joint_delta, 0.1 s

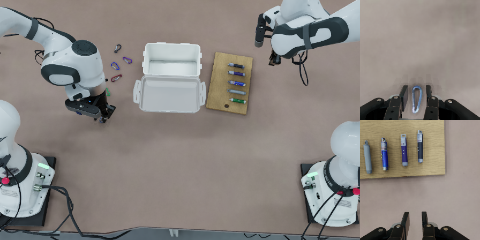R joints -21 6 43 -142 -8 146 -51, 442 -351 114, 2 -1 -100, 98 -19 2, 23. L joints 47 41 -75 -156 59 136 114, 219 302 24, -20 6 -98, 29 96 0, 32. Camera -271 -11 1123, 41 1 -91, 3 -100 1

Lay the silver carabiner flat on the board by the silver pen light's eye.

R478508488545520451438501 L501506500500505498498501
